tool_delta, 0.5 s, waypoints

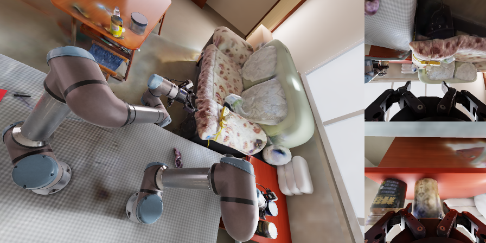R 958 718 -71, 85 47 -25, 28 -1 96, 87. L 413 609 492, 98 21 -3, 3 0 100, 88. Camera 801, 40 79 46, 89 -45 0

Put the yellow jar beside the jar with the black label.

R472501424500500500501 L500500500500500500501
